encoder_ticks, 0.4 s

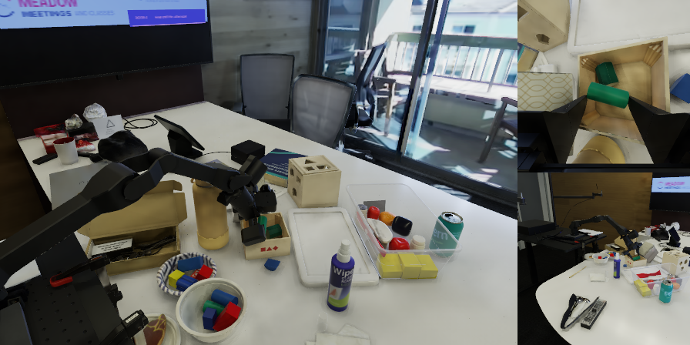R joints 5 165 132 -25 -2 44, 633 65 67, 51 8 -86, -52 -77 -38, 60. Camera 126 -509 638, 59 66 -46, 74 -67 -1
2108,3931,3547,1762,2025,2554,60

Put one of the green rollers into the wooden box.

2107,3936,3541,1778,2023,2555,73
